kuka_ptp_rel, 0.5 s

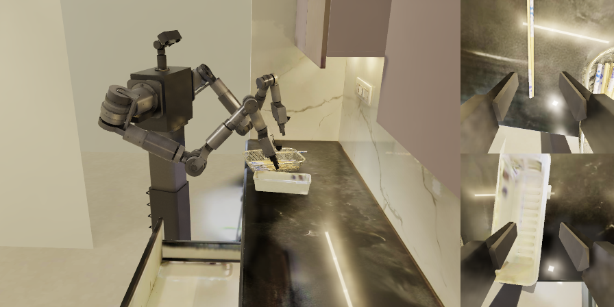R joints 154 -105 -102 -72 5 113 7, 575 -78 346, 38 14 -91, 27 -96 -3, 43. L joints -127 -79 118 -118 -24 137 -67, 487 414 341, 19 9 -98, 48 -88 1, 42. Camera 944 -1678 989, -32 88 -34, 94 34 0

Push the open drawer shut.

R: PTP_REL {A1 -19.05, A2 22.00, A3 22.91, A4 -17.11, A5 18.63, A6 8.90, A7 -21.91}
R: GRIP(42.5)
L: GRIP(42.6)
